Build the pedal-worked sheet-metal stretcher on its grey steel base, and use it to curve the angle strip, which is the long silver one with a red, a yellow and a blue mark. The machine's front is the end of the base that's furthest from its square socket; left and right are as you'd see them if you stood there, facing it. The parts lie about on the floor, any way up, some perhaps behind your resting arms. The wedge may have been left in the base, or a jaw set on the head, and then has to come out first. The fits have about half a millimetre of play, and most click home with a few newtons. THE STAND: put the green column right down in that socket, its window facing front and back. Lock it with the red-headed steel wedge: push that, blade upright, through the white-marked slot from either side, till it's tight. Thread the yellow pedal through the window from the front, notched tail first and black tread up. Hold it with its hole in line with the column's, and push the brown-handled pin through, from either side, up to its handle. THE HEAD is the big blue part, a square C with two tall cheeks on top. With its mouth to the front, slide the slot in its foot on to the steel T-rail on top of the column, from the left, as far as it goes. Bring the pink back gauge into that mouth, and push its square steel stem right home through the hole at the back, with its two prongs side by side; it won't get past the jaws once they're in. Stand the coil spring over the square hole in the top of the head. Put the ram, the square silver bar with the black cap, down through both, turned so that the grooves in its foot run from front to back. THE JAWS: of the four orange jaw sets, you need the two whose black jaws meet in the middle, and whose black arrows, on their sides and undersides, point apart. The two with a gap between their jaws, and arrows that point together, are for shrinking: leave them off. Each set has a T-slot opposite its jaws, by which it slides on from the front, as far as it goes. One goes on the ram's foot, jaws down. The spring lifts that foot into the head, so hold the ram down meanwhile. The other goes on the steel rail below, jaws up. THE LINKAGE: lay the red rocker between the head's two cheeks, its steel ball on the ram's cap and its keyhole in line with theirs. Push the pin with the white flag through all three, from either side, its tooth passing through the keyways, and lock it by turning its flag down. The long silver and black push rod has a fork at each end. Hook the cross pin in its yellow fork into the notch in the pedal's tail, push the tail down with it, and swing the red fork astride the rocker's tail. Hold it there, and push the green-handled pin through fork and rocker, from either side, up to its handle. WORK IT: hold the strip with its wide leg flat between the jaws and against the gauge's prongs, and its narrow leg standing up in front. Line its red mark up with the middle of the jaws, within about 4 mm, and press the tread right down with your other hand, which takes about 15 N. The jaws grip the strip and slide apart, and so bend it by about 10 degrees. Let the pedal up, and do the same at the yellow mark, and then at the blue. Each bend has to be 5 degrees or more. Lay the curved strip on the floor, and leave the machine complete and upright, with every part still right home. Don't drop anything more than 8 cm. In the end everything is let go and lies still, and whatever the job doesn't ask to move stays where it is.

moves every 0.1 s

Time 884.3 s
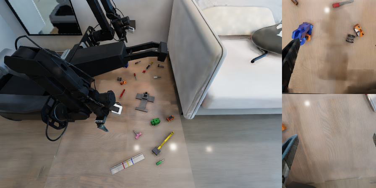C552 R459668335528596496481501402101 L472665502532595498498499400102

R509499500500497501471 L506502498498496501460
R516498501500494502471 L512503496496492501460
R539500502501487503483 L524510492491484504460
R556503503501482504500 L534515489487477505474
R566512509502479504500 L539525489485474507486
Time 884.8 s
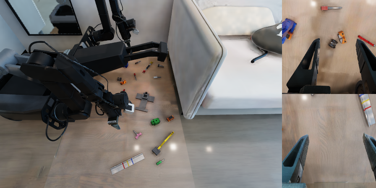C552 R475668335525597499501499400073 L481669498529595491525484405045

R567519512502479504500 L537532491486472508500
R562528518501479504500 L532539492485472510500
R560533523501479503500 L529543496486472510500
R552539538506478503500 L522548503488472511500
R548542536502479502500 L517551503487472512500
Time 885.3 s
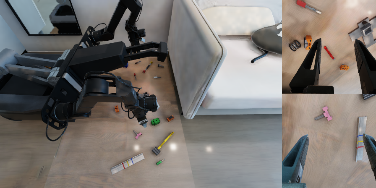C552 R504682344519598507536499407073 L495688494520595477571470437043

R539544543502480502500 L509554507488471513500
R535545548502480502500 L505555509489472512500
R527545554503480502500 L495556513489472513500
R522544557503481501500 L490556515489472514500
R514541561502482500500 L482554517490472515500
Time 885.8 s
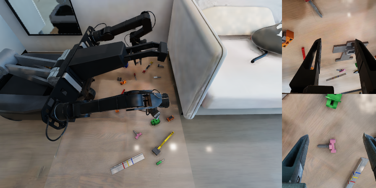C552 R520702366514598514565501424073 L495713497513593465597481487043

R508539564502482500500 L478551517491473514500
R500536568503481500500 L476541516492478512500
R497534568503482499500 L476533514494482510500
R490530570503483499500 L484521511497488506500
R485528570502483499500 L490513507498493503500
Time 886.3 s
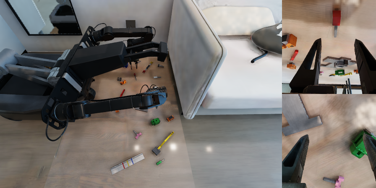C552 R520719396511598519585501447073 L485729503509590458598500521043

R480523570503483499500 L495506504499497502500
R477520568503484499500 L500503503
R478514557502487499500 L501501502
R479510548502489498500 L501501502
R485505532502492499500 L501501502
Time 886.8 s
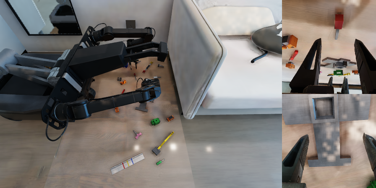C552 R511728421508597523594500467073 L485730503509590457597501522043

R490502522501495499500
R495499511
R497498507
R497499504
R497499504
R497499503
R497499503
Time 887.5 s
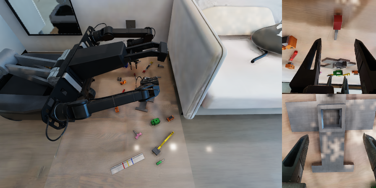C552 R510728425509597524595499470073 L485730504509590458597500522043

R497499503
R498499502
hold
hold
hold
R500505502
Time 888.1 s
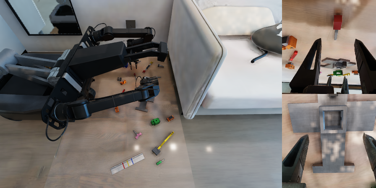C552 R510728425508597524595499470073 L485730504509590458597500522043

R500511504501499501500
R500519506500498501500
R501525506500498501500
R501525505
R500522503
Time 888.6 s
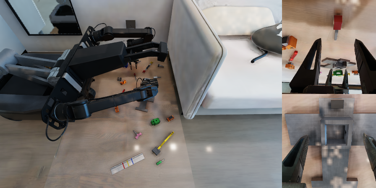C552 R510736429507596525596500472073 L485730504509590458597501522043

R501516502
R502513501
R501508500500500500460
R501504499500500500460
R500502499500500500460
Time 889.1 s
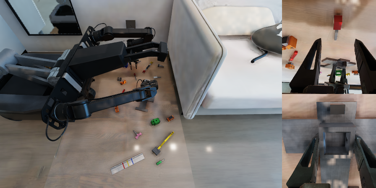C552 R510740430507597525596500472044 L485730504509590458597501522043

R500501499500500500460
R500501499500500500460
R500501499500499500460
hold
hold
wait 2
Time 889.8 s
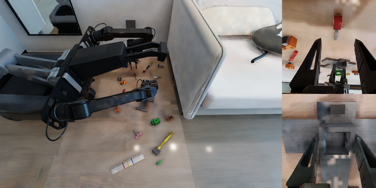C552 R510740430507596525596500473044 L485730504509590458597501522043

R502500499500503500490
R503500498500506500490
R508499497500514500490
R512498496500522500490
R513498493500524500490
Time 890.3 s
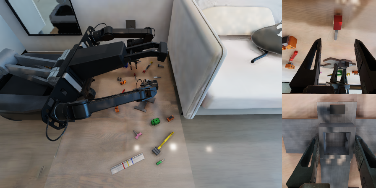C552 R512740430511596524590501455044 L485730504509590458597501522043

R513498491500525500490
R513498490500526500490
R513498490499526499490
R513498490499526499490
R513498489499526499490
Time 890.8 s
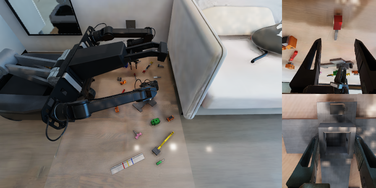C552 R517740426520596518564501423044 L485730504509590458597501522043

R513498488499526499490
R513498488499526499490
R512498488499526499490
R511498487499526499490
R509499487499525500490
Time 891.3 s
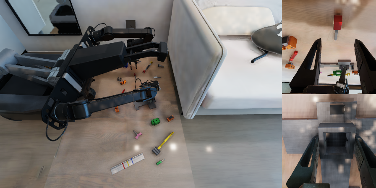C552 R520740421525597508527501404044 L485730504509590458597501522043

R508499487499525500490
R507500488499521500490
R506501489499517500490
R505501491499512499490
R504501493498509499490
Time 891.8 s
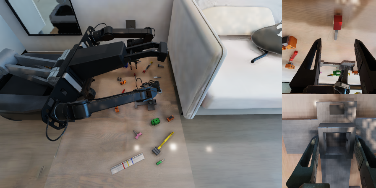C552 R522740417525597502502501400044 L485730504509590458597501522043

R503501494498506499490
R504500494499505499490
R503500495499504499490
R503500495499504499490
R503501495499503499490
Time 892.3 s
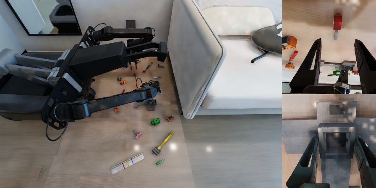C552 R522740417526597501498501400044 L485730504509590458597501522043

R503501496
R502501497
R501501497
R501501497
R501501498
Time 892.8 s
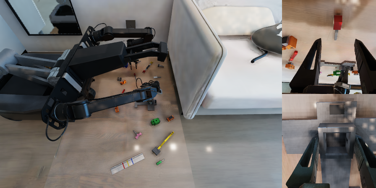C552 R522740417526597500498501400044 L485730504509590458597501522043

R501501498
R501501498499501500520
R501501498499501500520
R501500498499500500517
R498497505
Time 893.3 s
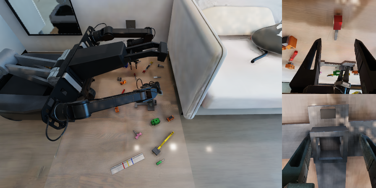C552 R523741414527596497495499400063 L485730504509590458597501522043

R498497506
R498497506
R498498504
R497493504
R495488503
R493476502
R492468501501499500500
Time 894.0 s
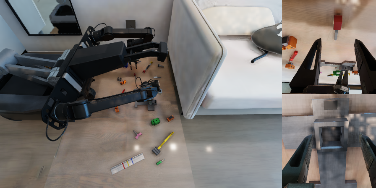C552 R521735415526596498496499400063 L485730504509590458597501522043

R493472502
R495480501
R496491500
R497497500
hold
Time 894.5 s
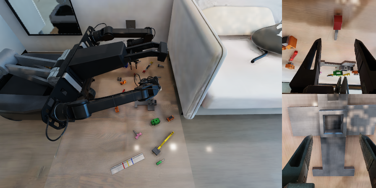C552 R519729416526597499497500400063 L485730504509590458597501522043

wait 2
R504501493500498501500
R507503487499495503500
R514505469498490506500
R519508453497486507500
R522502439496485509500
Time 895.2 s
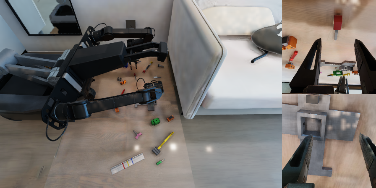C552 R522730404517599501515499401063 L485730504509590458597501522043

R519497435496485510500
R515495439496487511500
R513496442496489511500
R514501453498491510500
R515506459498494509500
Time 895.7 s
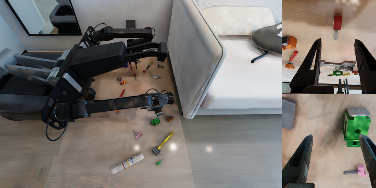C552 R528729378498600499536500407063 L485730504509590458597501522043

R513505472498497505500
R507505482499498503500
R500504493500498503500
R498503498
R499502499
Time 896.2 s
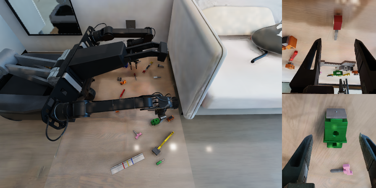C552 R531730372495600498538500408063 L485730504509590458597501522043

R499502499
R499502499
R498502499
hold
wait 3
R500505500
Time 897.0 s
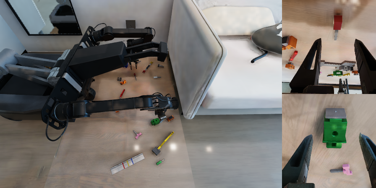C552 R531730372494600498538500408063 L485730504509590458597501522043

R500510500500501500500
R499520500
R500526500499502500500
R500525500
R500520500
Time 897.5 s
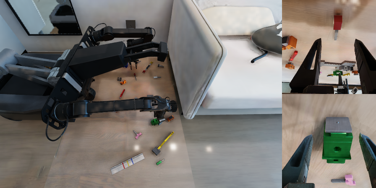C552 R530740372493600497537500407063 L485730504509590458597501522043

R501513500
R502509500
R502504500500501499460
R502502500500501499460
R502500500501500500460
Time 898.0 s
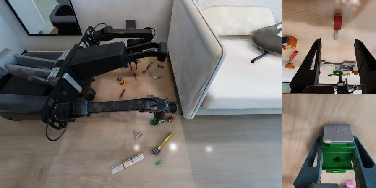C552 R530743372493600497537500407034 L485730504509590458597501522043

R501500500500500500467
R501500500500500499467
R501500500500501499467
hold
hold
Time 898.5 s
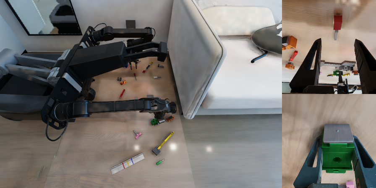C552 R530743372493600497537500407034 L485730504509590458597501522043

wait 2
R501493500
R501487500
R499477506504497500490
R499468513509495500490
R497473526518490499490
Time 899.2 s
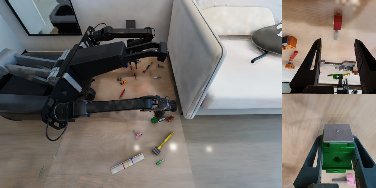C552 R530736375494600505541507409034 L485730504509590458597501522043

R495483533524487498490
R490488537527485496490
R488487538528484495490
R490481534528484491490
R493477531528485488490
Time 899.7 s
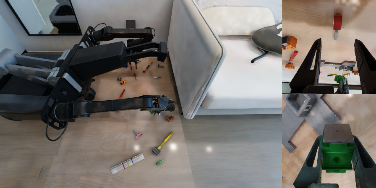C552 R527729394499586551567538437034 L485730504509590458597501522043

R494478530528486486490
R494482531529486485490
R494488530527487485490
R495493528525489485490
R494496528525489485490
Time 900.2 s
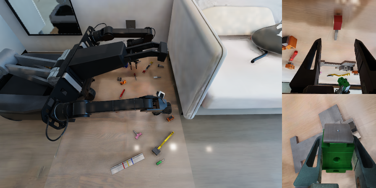C552 R525721410503553585589537474034 L485730504509590458597501522043

R496497529526489484490
R497497524526491482490
R495496518526494480490
R493497511523496482490
R492498507520497484490
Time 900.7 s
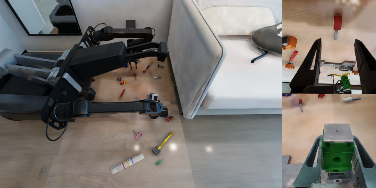C552 R522720419501512599599510497034 L485730504509590458597501522043

R495504504514498489490
R497510503510498493490
R499510502506499496490
R500508501
R500502500
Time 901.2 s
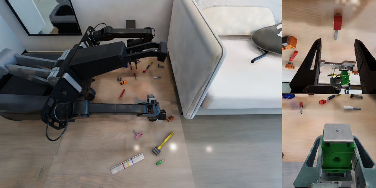C552 R521725420501501600600500499034 L485730504509590458597501522043

R501498500
R501496500
R501496501
R501496501
R500496501
R500497501
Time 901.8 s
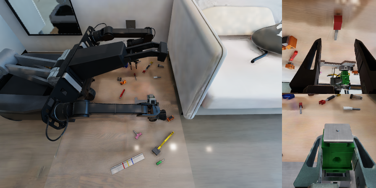C552 R521724420501501600600500499034 L485730504509590458597501522043

R500498501
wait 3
R500499500
hold
R500500499
R500500498
R500502498
R500504499499500500490
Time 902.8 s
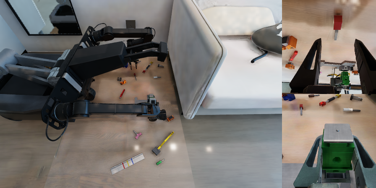C552 R521724420500500600600500500034 L485730504509590458597501522043

R500506499
R499507499
R499508499
R499507498
R499507498
